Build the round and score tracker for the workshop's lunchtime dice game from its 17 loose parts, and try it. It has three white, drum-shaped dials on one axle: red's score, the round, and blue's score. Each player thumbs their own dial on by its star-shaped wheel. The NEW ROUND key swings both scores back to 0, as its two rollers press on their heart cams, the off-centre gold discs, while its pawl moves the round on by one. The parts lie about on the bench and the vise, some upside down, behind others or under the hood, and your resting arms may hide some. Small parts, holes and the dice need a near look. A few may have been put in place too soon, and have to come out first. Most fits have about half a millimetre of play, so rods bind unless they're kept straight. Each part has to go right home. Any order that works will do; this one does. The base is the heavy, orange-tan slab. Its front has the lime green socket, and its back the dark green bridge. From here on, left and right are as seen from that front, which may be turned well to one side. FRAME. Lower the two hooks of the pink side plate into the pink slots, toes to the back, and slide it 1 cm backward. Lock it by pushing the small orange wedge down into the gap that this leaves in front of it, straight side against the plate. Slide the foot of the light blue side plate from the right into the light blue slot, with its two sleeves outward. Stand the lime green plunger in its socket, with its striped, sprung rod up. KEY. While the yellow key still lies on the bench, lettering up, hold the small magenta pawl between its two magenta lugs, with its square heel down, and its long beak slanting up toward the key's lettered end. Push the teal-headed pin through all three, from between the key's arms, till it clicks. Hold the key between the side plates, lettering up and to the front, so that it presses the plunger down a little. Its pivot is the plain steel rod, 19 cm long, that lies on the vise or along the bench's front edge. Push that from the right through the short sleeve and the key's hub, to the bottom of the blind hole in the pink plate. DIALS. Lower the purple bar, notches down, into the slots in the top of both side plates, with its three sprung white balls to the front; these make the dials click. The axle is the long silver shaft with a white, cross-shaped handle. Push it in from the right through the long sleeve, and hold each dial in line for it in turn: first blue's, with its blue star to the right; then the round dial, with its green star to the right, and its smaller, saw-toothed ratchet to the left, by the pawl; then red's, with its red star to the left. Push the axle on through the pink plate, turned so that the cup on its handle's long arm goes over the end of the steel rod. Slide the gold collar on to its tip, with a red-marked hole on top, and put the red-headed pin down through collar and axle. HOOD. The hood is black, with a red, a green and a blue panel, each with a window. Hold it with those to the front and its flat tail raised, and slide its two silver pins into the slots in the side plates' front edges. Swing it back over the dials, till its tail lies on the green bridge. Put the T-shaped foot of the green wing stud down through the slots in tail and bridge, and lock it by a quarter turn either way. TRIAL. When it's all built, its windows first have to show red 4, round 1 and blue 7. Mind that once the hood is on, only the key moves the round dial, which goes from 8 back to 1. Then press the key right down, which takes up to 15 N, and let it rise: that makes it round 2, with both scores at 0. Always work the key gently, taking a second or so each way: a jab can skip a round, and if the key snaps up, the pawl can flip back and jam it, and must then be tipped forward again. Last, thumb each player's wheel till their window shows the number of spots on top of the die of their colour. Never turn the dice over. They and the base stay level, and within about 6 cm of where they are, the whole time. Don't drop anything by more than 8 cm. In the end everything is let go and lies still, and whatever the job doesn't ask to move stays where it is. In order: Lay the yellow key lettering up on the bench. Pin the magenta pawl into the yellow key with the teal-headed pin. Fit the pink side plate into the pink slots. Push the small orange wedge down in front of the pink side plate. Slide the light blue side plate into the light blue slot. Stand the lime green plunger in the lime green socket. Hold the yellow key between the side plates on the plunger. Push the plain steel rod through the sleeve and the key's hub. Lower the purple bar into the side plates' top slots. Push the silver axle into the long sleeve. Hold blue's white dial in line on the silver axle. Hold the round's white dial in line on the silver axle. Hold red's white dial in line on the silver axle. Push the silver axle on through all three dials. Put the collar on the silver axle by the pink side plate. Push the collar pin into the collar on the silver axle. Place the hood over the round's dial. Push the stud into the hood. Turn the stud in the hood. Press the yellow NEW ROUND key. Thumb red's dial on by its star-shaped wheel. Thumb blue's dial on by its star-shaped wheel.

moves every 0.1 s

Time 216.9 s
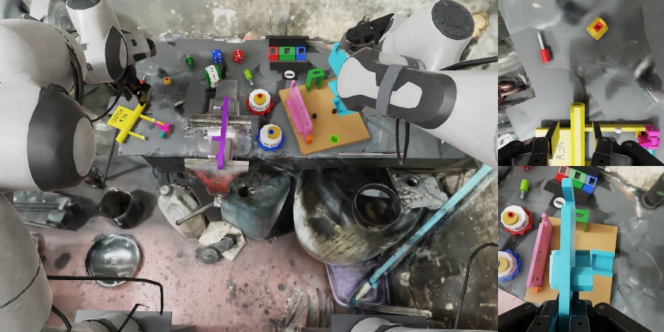C567 R564679375489593534592496540009e574565250 L419722391501600500592499460041e428590291

R529442532506503500491
R535466536503503500491
R538487539502504499491
R536503538500503499491
R533521538499503499491
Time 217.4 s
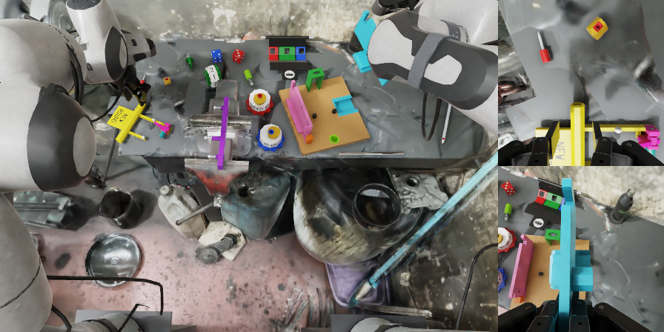C567 R576667384492592539594495533009e576565249 L419722391501600500592499460041e428590291

R530533537498502499491
R524534534
R522539531498500499491
R520542530499500500491
R519542528499500500491
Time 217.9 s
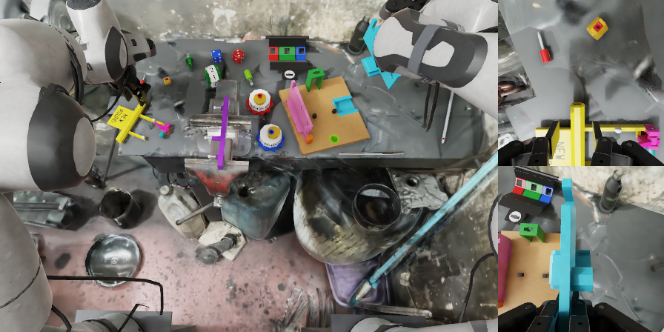C567 R585679389494594534595496530009e577569261 L419722391501600500592499460041e428590291

R518545526500500500491
R516548525500500500491
R514550523500500501491
R512552520500500501491
R511553518500500501491
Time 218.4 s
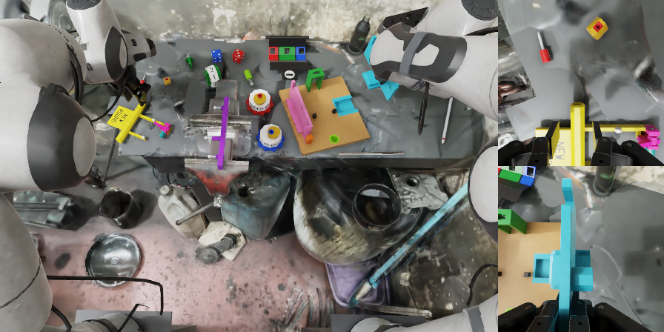C567 R590696391495596529596497528009e579575272 L419722391501600500592499460041e428590291

R509552516500500501491
R507549514
R505544513501500501491
R503538512
R501531512
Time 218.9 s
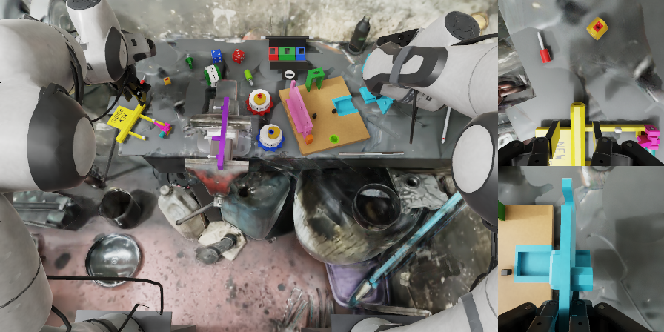C567 R592711390496597525596497526009e580581280 L419722391501600500592499460041e428590291

R501526512502499502491
R500522511502499502491
R501519512502499502491
R501517512503499502491
R500517512503499502491
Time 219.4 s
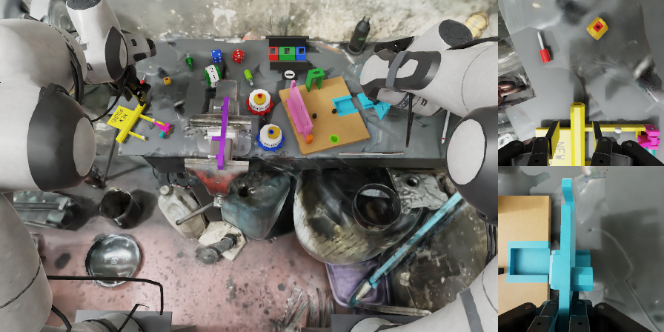C567 R593717390496597524597498526009e581584283 L419722391501600500592499460041e428590291

R500517511503499502491
R500517511503499502491
R500515511503499501491
R500512512503499501491
R500509512504498501491
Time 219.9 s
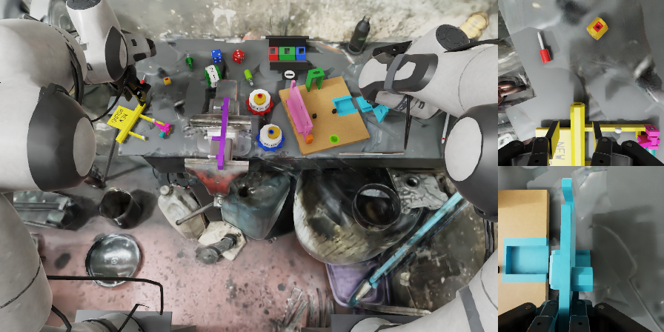C567 R593720389496597523597498525009e581585284 L419722391501600500592499460041e428590291

R500508513504498501491
R500507512504498501491
R500507512503499502491
R500507510503499502491
R501506507
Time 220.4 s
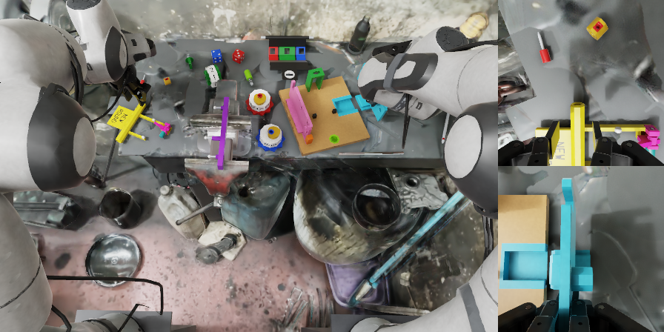C567 R593721392494597525596499527009e582586285 L419722391501600500592499460041e428590291

R501503504
R500501502
R499498500
R498498500
R499498499
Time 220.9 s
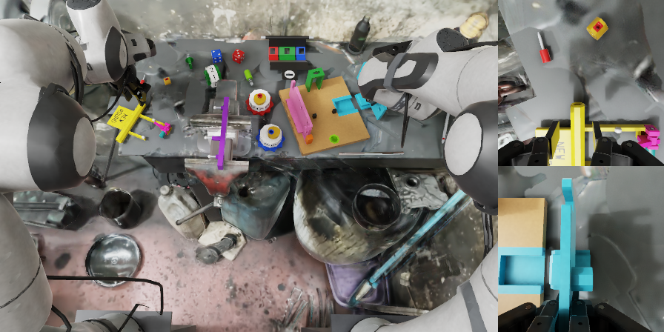C567 R593722393494596526596499527009e583587286 L419722391501600500592499460041e428590291

R499498498
R500499498
R500499498
R500499498
R500499498
R500499498
R500499498
R500499498
R500499498
R500499498
R500499498
R500499498
R500499498
R499502497
R498504497499499501491
R497506497
R496505497
R495504498
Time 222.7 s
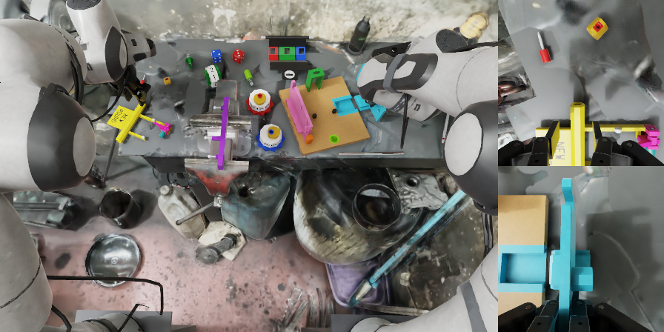C567 R592723392493596526596499527009e583587286 L419722391501600500592499460041e428590291

R495504499
R496503500
R498502500
R498502501
R499502501
R499502501
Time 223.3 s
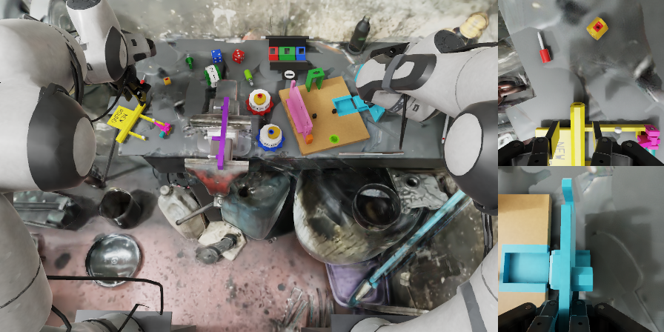C567 R591723392493596526596500527009e583587286 L419722391501600500592499460041e428590291

R500502500
R500502500
R501502501
R500502501
R500502501
R500502501
R500501501
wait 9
R499501502
R498502503
R498502503
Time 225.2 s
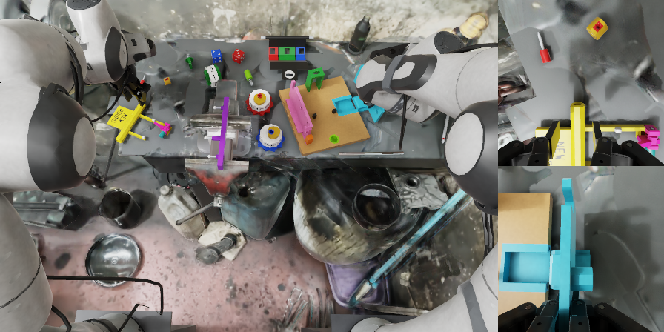C567 R591724391493596526596500528009e583588287 L419722391501600500592499460041e428590291

R498501503
R499500502
R499500502
R500500502
R500500502
R500500502
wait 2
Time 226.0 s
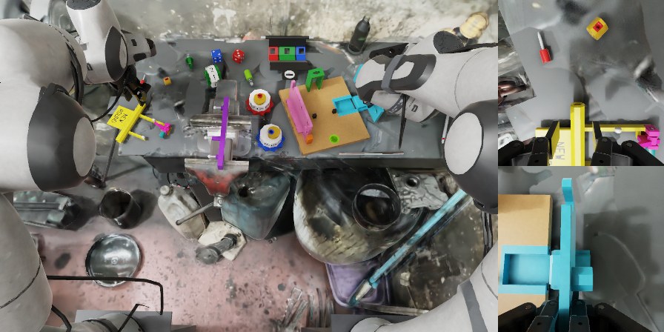C567 R591724392493596526596500528009e583588287 L419722391501600500592499460041e428590291

hold
R499500499
R498499498
R498499498
R498499498
R499499498
R499499498
R499499498
hold
hold
hold
hold
R501499498
R501499498
R501499498
R501499498
R501499498
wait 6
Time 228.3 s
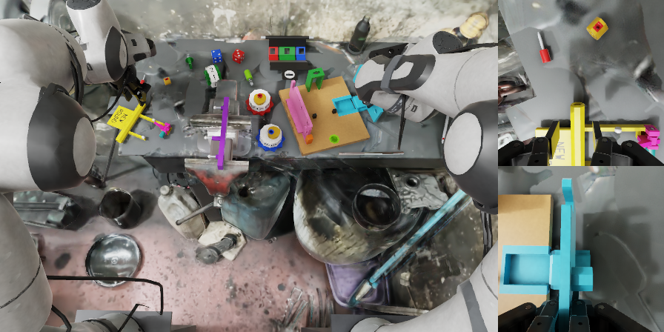C567 R590724392492596526596500528009e583588287 L419722391501600500592499460041e428590291

R498500499
R497500499
R496501499
R496500499
R496500499
